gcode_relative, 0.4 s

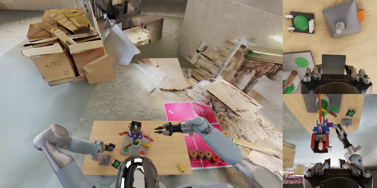R 416 -126 780, 16 85 -50, -98 19 2, 22. L 438 235 429, 39 -22 -89, 40 91 -5, 59. Camera -59 1 1676, 68 -3 -74, -1 -100 2

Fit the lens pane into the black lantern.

T1 G91 G1 X-2.8 Y26.7 Z-12.5 A0.9 B2.8 C-4.4 S22.4
T2 G91 G1 X-30.2 Y16.0 Z34.0 A-5.2 B-8.8 C-7.1 S41.7
